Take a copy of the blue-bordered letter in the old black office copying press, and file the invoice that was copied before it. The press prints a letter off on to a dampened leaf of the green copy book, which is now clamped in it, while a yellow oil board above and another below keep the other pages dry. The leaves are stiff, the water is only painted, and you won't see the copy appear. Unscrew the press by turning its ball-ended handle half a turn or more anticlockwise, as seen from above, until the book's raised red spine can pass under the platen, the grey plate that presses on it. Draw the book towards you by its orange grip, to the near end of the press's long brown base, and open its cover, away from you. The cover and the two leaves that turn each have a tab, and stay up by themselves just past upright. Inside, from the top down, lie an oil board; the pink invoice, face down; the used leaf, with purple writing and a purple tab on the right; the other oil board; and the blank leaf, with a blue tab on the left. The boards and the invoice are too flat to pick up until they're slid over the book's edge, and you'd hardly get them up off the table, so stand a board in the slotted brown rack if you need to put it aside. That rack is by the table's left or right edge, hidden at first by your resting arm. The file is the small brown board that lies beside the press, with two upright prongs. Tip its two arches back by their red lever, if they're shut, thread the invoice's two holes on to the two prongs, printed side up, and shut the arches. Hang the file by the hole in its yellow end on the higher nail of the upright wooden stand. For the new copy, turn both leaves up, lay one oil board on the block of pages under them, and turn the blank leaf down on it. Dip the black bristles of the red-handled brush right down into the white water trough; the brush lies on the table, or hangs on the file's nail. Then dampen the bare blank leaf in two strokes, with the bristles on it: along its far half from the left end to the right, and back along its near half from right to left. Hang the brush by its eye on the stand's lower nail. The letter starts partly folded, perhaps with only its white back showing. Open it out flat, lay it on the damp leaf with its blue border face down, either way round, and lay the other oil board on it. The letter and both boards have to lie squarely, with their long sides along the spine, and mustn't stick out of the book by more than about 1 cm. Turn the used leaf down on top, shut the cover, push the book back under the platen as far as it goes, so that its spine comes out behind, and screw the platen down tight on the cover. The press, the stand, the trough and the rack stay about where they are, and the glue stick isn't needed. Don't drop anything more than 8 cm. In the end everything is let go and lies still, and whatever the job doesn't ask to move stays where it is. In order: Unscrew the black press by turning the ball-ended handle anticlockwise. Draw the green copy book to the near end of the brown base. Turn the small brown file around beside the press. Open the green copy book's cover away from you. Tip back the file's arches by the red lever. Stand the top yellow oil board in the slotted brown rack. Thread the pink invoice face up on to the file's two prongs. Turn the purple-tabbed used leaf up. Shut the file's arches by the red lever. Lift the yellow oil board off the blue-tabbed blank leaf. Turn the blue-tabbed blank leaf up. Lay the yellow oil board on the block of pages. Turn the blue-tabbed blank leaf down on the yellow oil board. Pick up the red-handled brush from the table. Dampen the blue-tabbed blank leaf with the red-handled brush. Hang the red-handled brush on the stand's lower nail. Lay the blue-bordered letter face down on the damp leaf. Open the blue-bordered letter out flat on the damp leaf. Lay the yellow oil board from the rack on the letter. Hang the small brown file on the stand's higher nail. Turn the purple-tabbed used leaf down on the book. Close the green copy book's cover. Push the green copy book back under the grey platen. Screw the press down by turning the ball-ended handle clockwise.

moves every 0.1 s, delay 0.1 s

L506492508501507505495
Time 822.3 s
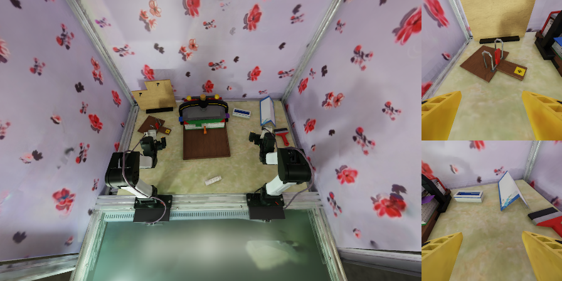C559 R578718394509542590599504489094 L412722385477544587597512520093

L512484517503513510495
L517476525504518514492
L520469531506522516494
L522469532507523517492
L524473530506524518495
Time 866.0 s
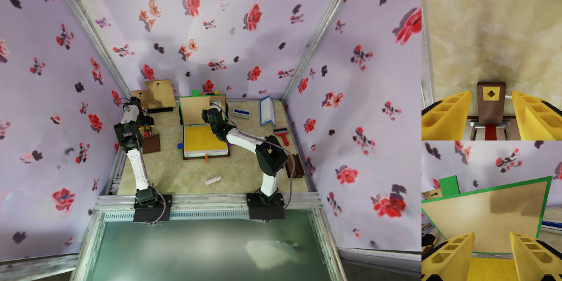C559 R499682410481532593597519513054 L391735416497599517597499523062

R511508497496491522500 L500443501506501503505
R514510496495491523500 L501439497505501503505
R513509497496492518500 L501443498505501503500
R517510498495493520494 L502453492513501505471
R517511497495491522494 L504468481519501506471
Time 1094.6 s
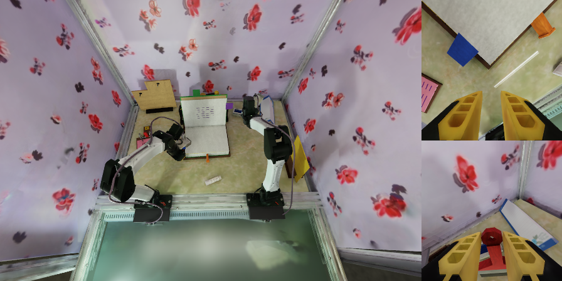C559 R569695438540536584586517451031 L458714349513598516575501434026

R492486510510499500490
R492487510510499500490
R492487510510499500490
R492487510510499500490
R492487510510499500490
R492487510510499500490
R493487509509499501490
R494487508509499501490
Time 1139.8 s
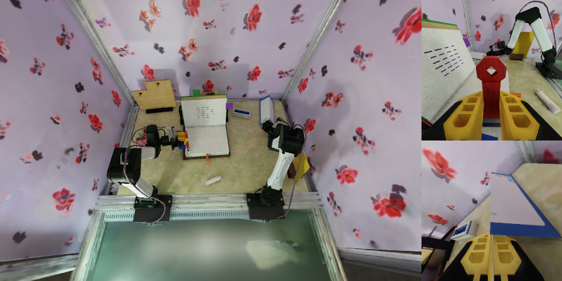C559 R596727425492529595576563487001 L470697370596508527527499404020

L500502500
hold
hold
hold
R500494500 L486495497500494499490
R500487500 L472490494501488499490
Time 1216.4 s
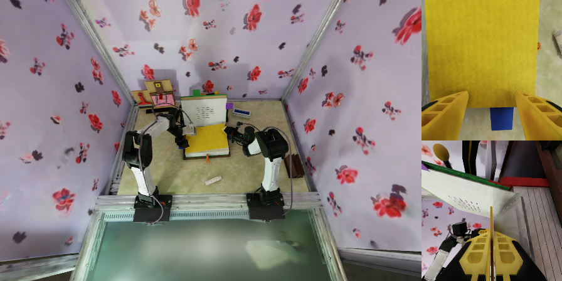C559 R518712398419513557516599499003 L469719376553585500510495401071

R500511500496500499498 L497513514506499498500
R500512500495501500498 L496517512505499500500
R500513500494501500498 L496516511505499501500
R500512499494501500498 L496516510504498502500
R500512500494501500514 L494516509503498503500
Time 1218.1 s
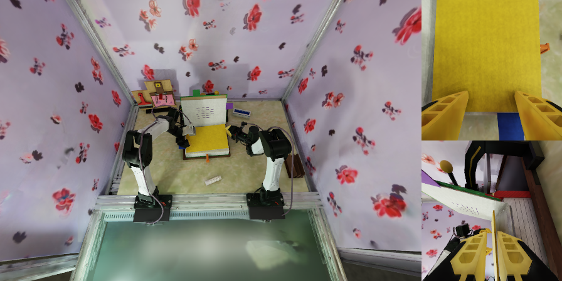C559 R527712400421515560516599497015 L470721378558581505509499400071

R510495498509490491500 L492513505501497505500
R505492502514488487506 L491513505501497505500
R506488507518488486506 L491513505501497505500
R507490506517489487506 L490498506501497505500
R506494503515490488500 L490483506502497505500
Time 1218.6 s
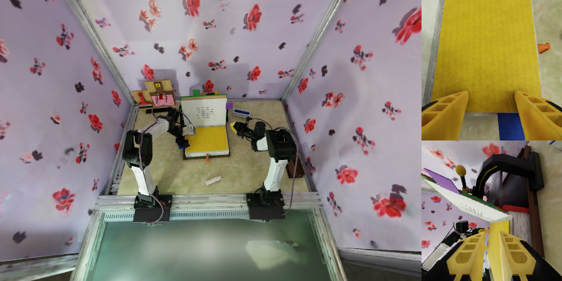C559 R533707403419514557526595514021 L470721379558581505509499400071

R505496502513490488500 L490468508504497504500
R503498499509492492500 L491469508504497504500
R505494501511492491500 L491460508505498503500
R507492503514491489500 L490453505505498502500
R509487508518490487506 L490455512505495496493
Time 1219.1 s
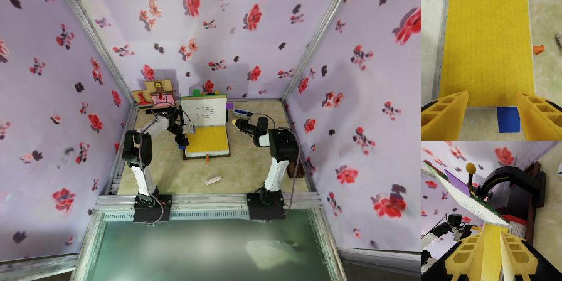C559 R535704406417515554536587532023 L470716379556583503509497400071

R510485509521489486506 L489462518506492490493
R508486507521489485507 L483464521506488484488
R506489505520489485500 L479460524508486480492
R505490504520489485500 L478454526510485478488
R504490505520489486500 L479450527512485476492
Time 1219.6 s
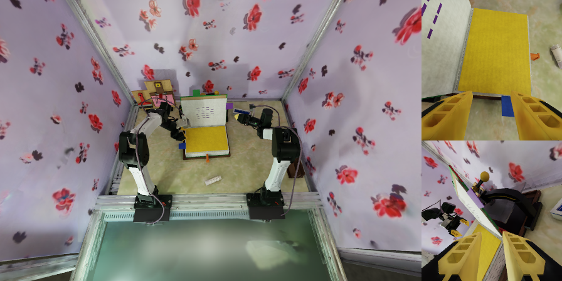C559 R538698412416515552546569556032 L465709383563577508518495402058

R503490505520489486500 L482448530513486476488
R502492506519488486500 L483449533513487475492
R500495505518489486500 L485450538513488475488
R499498505517489487500 L485450541512488475491
R499507501510491491500 L490459533511492481495
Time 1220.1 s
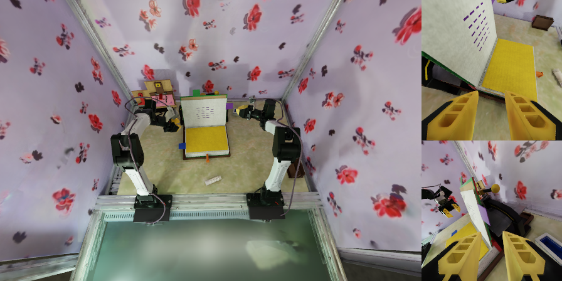C559 R540688417414515548550535579032 L456697394579555528537494407037

R499510501508491492500 L492462536510494481500
R499513501507491492500 L492465540510495481500
R499514503507492493500 L490466543509495482500
R498518503503494495500 L489466542510495484500
R496523502498495497500 L490464537510496487500
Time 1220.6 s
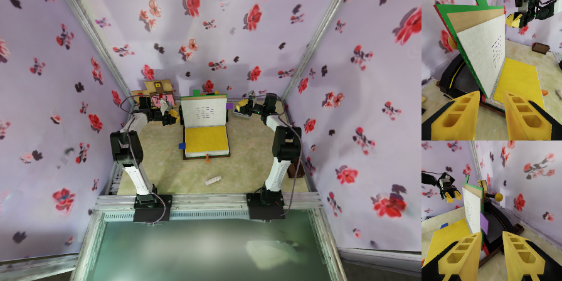C559 R539683420413516546548510587032 L454690405586536536543488410035

R496524502495496499500 L491465532510497489500
R495523503495497500500 L491468528510498491500
R496522502494497500500 L490472524509498493500
R496521503494498500500 L490475522509498494500
R496520503495498500500 L490476520509498495500
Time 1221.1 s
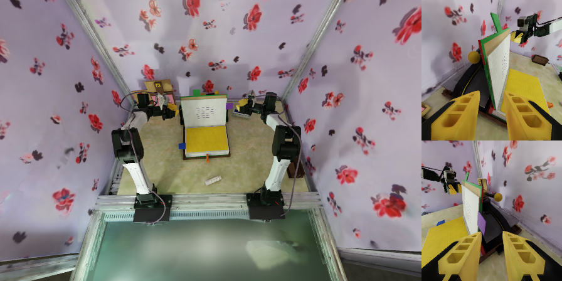C559 R539683421413517546547505588032 L453685412589525539543485411035

R496521503494498501500 L490477519509498496500
R495522503494498501500 L490477519508498496500
R495521504494498500500 L490477518508498496500
R495520503495498500500 L490479516508498497500
R495519503495498501500 L491481513508498498500
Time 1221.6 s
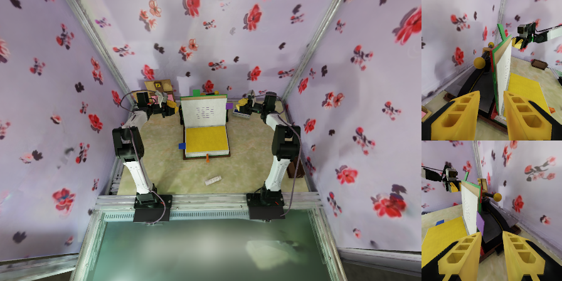C559 R539683422413517546547504588032 L452683416590520540543483411035

R496521501494498501500 L491482511508498499500
R496521501494499501500 L491483511508498500500
R496521501494499501500 L491484510508498500500
R496521501494499501500 L491484510508498500500
R496522501494498501500 L491484510508498500500
R496521501494498501500 L491484510508498500500
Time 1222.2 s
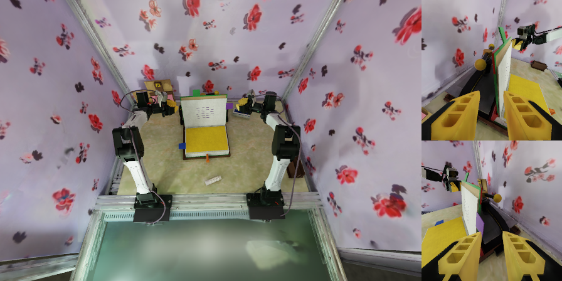C559 R539683422413517546547504588032 L452682416590518540543483411035

R497519501494499501500 L491484510508498500500
R497515500495499501500 L491485510508498500500
R497513500496499500500 L492486509507498501500
R497513500496499500500 L496491506505499501500
R497513500496499501500 L498494504504499500500
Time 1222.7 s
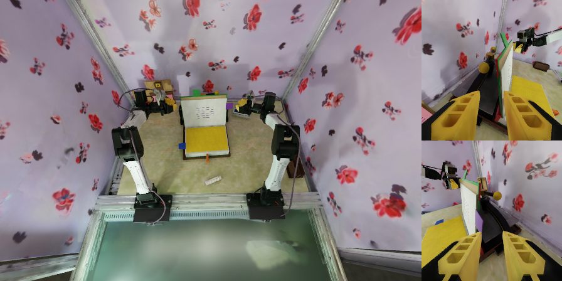C559 R539685422412517545547505588032 L450680418589517542544487411035

R497513500495499501500 L499496503503500500500
R498513500496499501500 L499497503
R498513500496499500500 L499498502
R498513500496499500500 L499498503
R498513500496499501500 L499498503
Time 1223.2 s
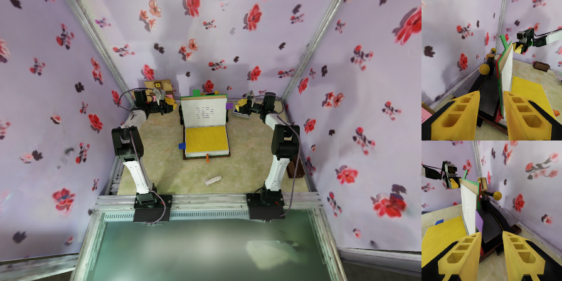C559 R539685422412517545547505588032 L450679418590516542544487411035

R498513500496499501500 L498498503
R498513500496499501500 L499497503
R498513500496499500500 L499497503
R498513500496499500500 L498497503
R498513500496499501500 L498497503
R498513500496499501500 L499497503
R498513500496499501500 L499497503
R498513500496499500500 L498497503
R498513500496499500500 L498497503
R498512500496499501500 L499497503
R498511500496499501500 L499497503
R498511500496499501500 L498497503
R498510500496499500500 L499497503
R498510500497499500500 L499497503
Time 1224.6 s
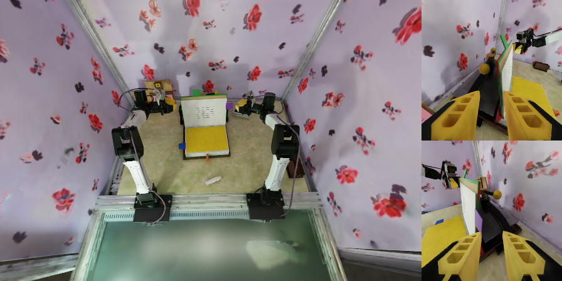C559 R539686422412518545547506588032 L450679418590516542544487411035

R498510499497499500500 L498497503
R489513495494499501500 L498497503
R481516490491499502500 L498497503
R475516490492500502500 L498497503
R474514491494501501500 L499497503
R477506495497502500500 L499496502
R479500497 L499497502
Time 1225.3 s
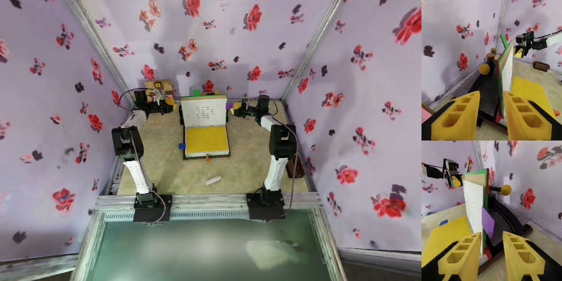C559 R530690419411519542544512589032 L450679419590516542544487411035

R489497487507501497500 L499497502
R497496476515499493500 L499497502
R504493468521498491492 L499497502
R505485466528496489492 L499497502
R505485466531495488495 L512498500502498502500
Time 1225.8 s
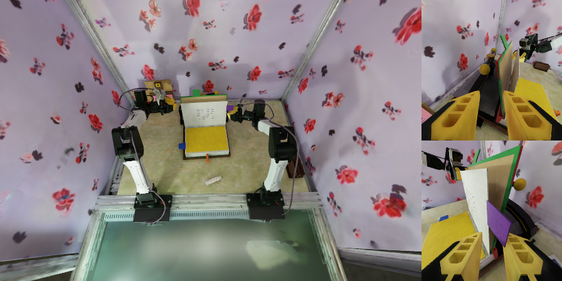C559 R526693412412521542543503590027 L450679419590516542544488411035

R506490466532495488500 L525499498502498503500
R506496466531495488500 L532499499501497503500
R506500466531494487500 L536499498500497502500
R505502467531494488500 L534499500500497502500
R505503467531494488500 L529501502500496502500
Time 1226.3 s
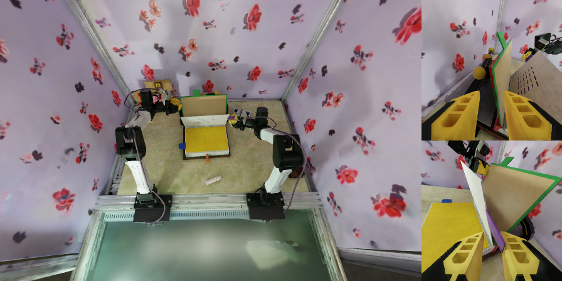C559 R527694398411520542534467588024 L459681419590517541543488410035

R505507468530494488500 L519497488508496505500
R505508469530494489500 L511494473516496508500
R505511471530494489500 L506490461522496511491
R505513472530494489500 L504475458531497513491
R505519475528494489500 L505472458535499514495
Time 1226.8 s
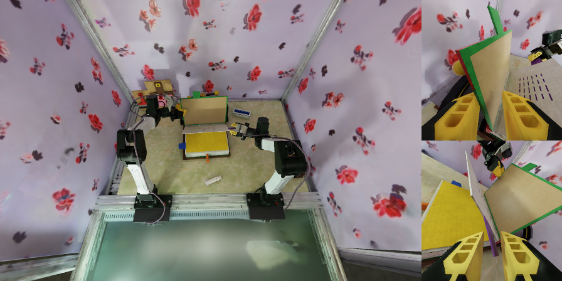C559 R528702386411520542521438575024 L464685411588520543545495411029

R505524477527493489500 L506479458536500515500
R504516484521495492500 L505486472527499512500
R503519486520495492500 L504493472526499512500
R503523484521494492500 L504496469528498513500
R503531482522494490500 L503503460529498515500
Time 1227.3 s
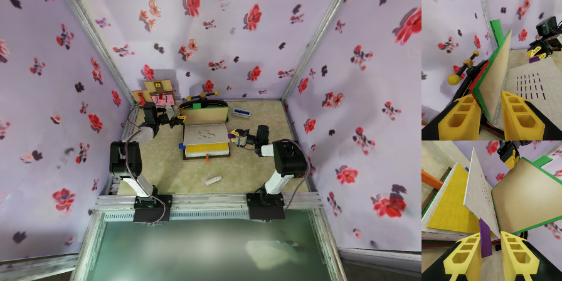C559 R530709380411519542509417556024 L466682397587518547541528413026

R503533482524493490500 L504503460530499516500
R503531485526493490500 L503506464531498516500
R502529488527493490500 L502510466531498516500
R502518490521494493500 L502516468530498516500
R501506493514496496500 L501516470531498516500
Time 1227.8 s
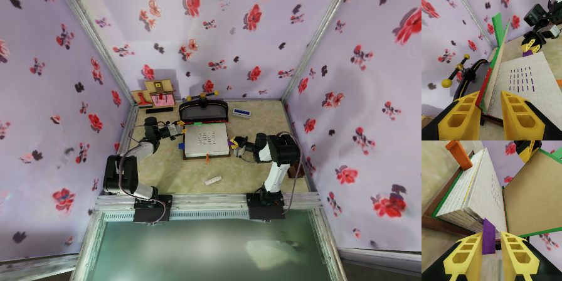C559 R531724376411520542494406533024 L467690381585519550532556424026

R514492499510497499500 L501518473531497517500
R526487504506497500500 L500518475531497517500
R523490502503497501500 L499508485525497513500
R521491499501496502500 L498511489523497512500
R520495493498494502500 L498517490523497512500
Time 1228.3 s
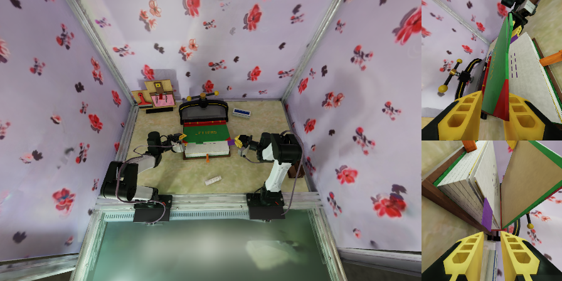C559 R538722380413517546491402519024 L468701371582520553519578440026

R518498491497495502500 L499520489519497511500
R512497492497496502500 L499523489518498512500
R502498489497495503500 L498519491521497513500
R496499491498495502500 L498521491523498514500
R494499495499496500500 L498523491523498514500
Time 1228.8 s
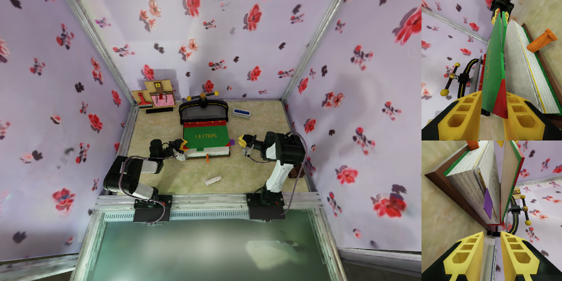C559 R544722380412517545491402519024 L468712366580522555507588454026

R495500496499497500500 L497510496520497510500
R497500496 L497507496512497508500
R497500495498498501500 L485508493503497505500
R497500495497498501500 L475509491499497504500
R498500495497498501500 L474509490497498503500
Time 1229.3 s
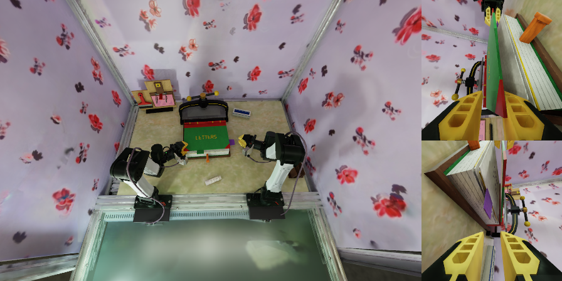C559 R544721380412517544490402517024 L466714366580517558500596472025

R498500495497498501500 L477505489
R498500495497498501500 L484501487
R498500495497498501500 L485502486
R498500495497498501500 L488503486
R498500496497498501500 L493504486499502500500
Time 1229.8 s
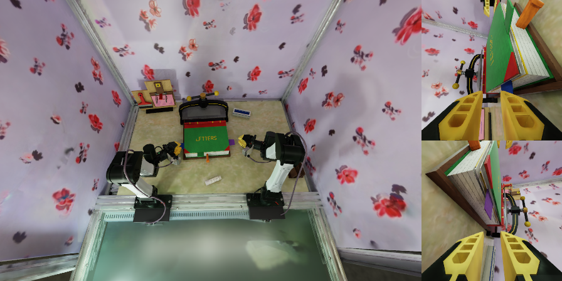C559 R544722380412517544490402517024 L456715366578518560500596471025

R498499496498499501500 L498504487
R498498497 L501504488
R498498496 L501502493
R498498497 L500500496
R498498497 L500498499500500500500
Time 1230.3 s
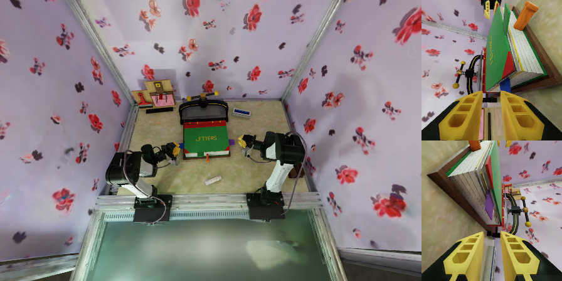C559 R544722380412517544490402518024 L455715365579518559500596471025

R498498497 L500497502501499499500
R498498497 L499495504
R498498497 L499496503
R499498497 L499495502
R499499497 L499497500
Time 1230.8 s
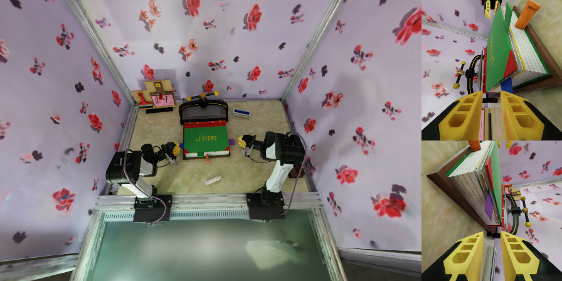C559 R543722380412517544489402517024 L455715365579518559500596471025

R499500497 L499497500
R499501497 L499497500
R499501497 L499497500
R500501497 L499497500
R500501497 L499497500
R500501497 L499497500
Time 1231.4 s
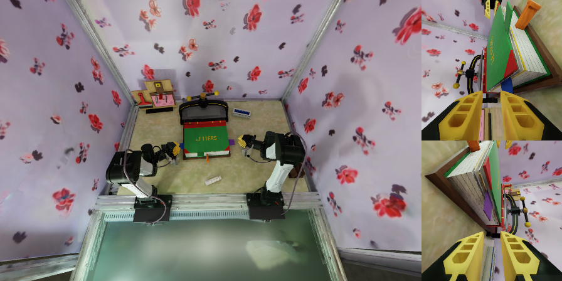C559 R543721380412517544490402517024 L455715366579517559501596471025

R500501497 L499497500
R500501497 L499498499
R499500497 L500498499
R499500497
R500500497
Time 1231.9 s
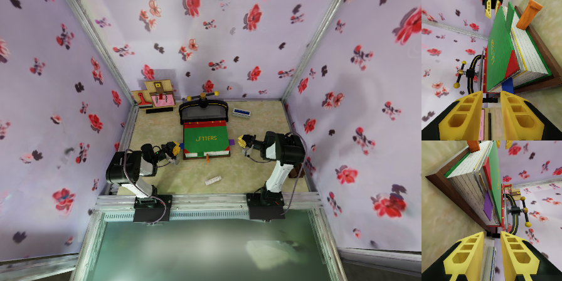C559 R543721380412517544490402518024 L455714366579517559501596471025

R500501497
R499502497
R499501497
R500501498
R500501498
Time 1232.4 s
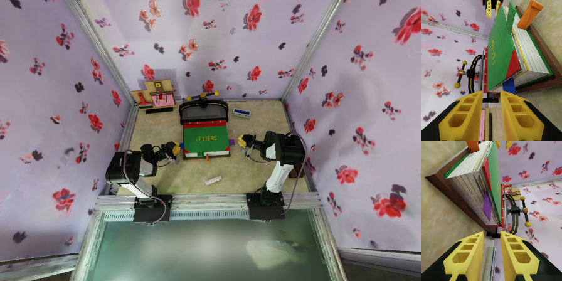C559 R543721380412517544490402518024 L455714366579516559501596472025

R500501498 L499502499
R500501498 L499502499
R500501498
R500501498
R500501498
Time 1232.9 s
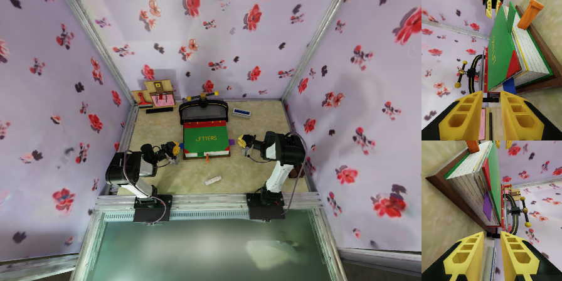C559 R543721380412517543490402518024 L455713366579516559501596472025

R500501498
hold
hold
hold
R503500492495504500505 L495488506502494501511
R506499485490509501505 L490474512505489502511
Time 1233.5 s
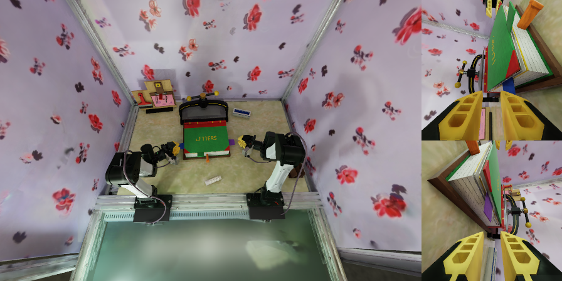C559 R543721379411517543490402519025 L455713366578516560501596472028

R507498484489510500500 L489472513505487502506
R506498488488513500500 L492478521502485502512
R506500490486515499500 L495485530498484502512
R505502488484517499500 L497482538498483503507
R500502487483518500500 L496473541501481504509
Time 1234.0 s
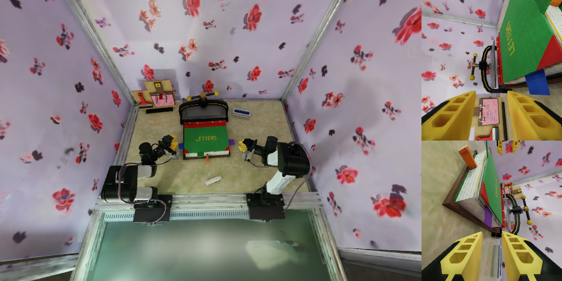C559 R543718369415521548494405531029 L453702372568512572501599483047

R495502487483518500500 L495470541502480504508
R494504488483518501500 L494474537501481504500
R494504491483519502505 L493473536501479504500
R494504492482521503505 L493469535502479505500
R494505494483520503500 L494469531503480505500
